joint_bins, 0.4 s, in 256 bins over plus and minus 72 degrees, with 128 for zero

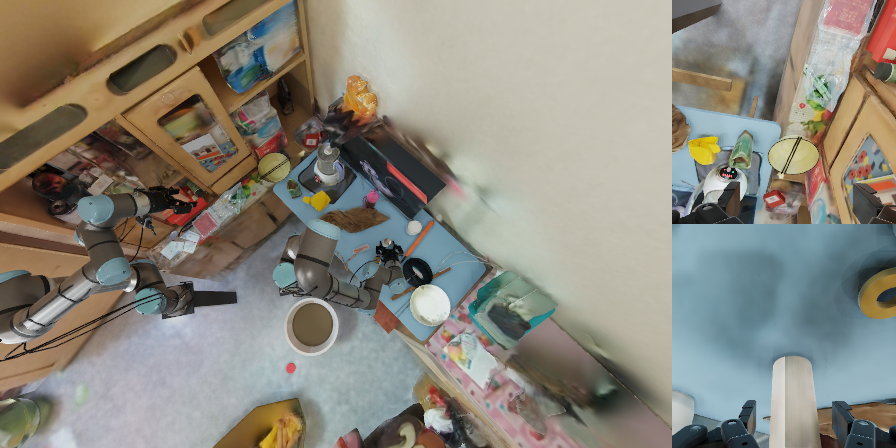R joints -29 -70 121 -122 -43 -117, 85 -835 72, 75 -15 -65, 17 98 -2, 63. L joints 22 -113 98 -106 -78 -19, 335 -24 499, 38 -39 -84, 71 70 0, 87. Camera -124 -517 1425, 26 -5 -96, -19 -98 0

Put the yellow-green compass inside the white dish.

126 123 126 138 127 125 181 128 128 128 128 128 128 255
